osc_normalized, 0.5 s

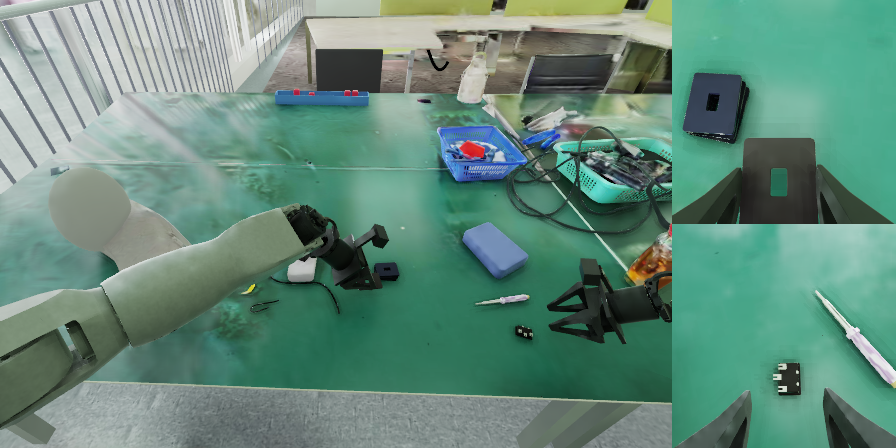R 529 -365 77, 26 70 -67, 92 -39 -5, 44. L 644 -13 58, 7 -63 -78, -99 -13 1, 45. Base. Camera 155 61 624, 77 0 -64, -1 -100 0

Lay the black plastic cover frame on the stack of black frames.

[0.000, 0.000, 0.000, 0.000, 0.000, 0.000, 0.00, 0.315, -0.241, 0.010, -0.014, -0.012, -0.034, 1.00, 0.000, 0.000, 0.000]
